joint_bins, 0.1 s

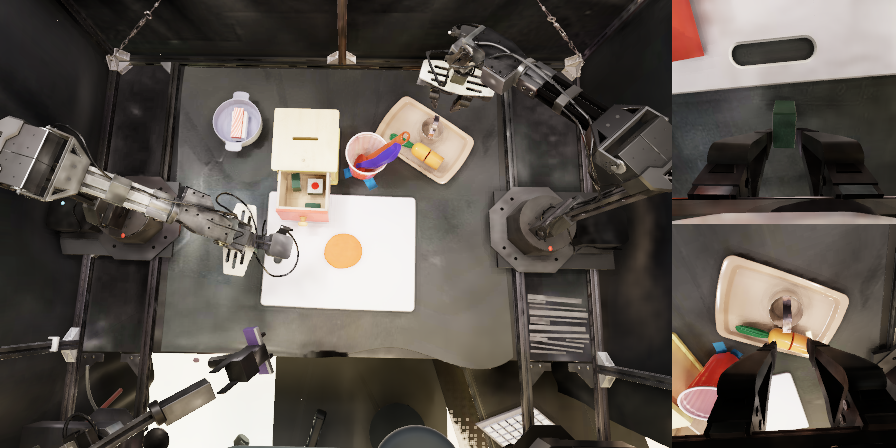R joints -49 -1 18 1 73 56, 248 -237 146, -1 1 -100, -24 -97 0, 29. L joints -15 -1 39 1 54 -9, -63 203 45, 2 3 -100, -99 11 -1, 20. Camera -201 -18 1019, 20 1 -98, 3 -100 -1

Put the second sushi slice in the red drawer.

128 128 128 128 128 128 129 132 121 120 129 144 123 0
